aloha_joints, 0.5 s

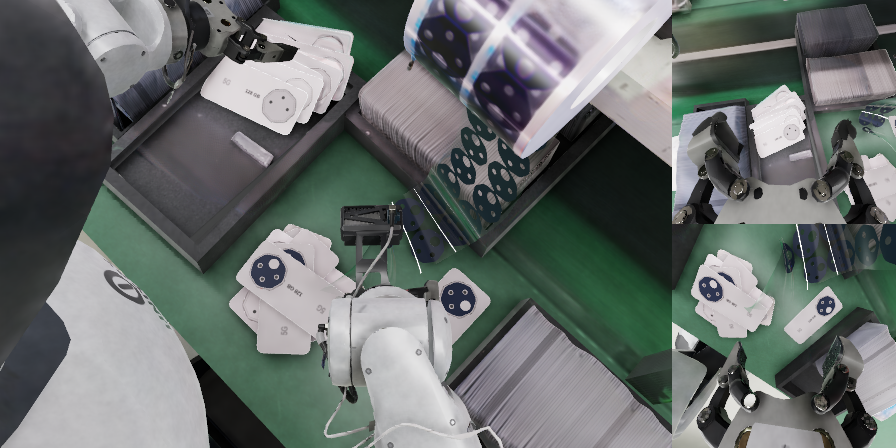R joints -51 -46 34 -127 -50 21 86, 324 -103 153, 30 20 -93, 71 -70 7, 111. L joints 87 -58 -82 -126 63 17 -56, 467 254 246, 83 -9 -56, -12 -99 -2, 120. Camera 159 -178 965, 23 22 -95, 70 -71 0
[1.515, -1.017, -1.435, -2.205, 1.107, 0.300, -0.981, 1.00, -0.890, -0.806, 0.589, -2.225, -0.879, 0.358, 1.503, 0.93]

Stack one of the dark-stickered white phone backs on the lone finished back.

[1.515, -1.017, -1.435, -2.205, 1.107, 0.300, -0.981, 1.00, -0.285, -1.244, -0.162, -1.763, -0.493, -0.046, 1.427, 0.75]
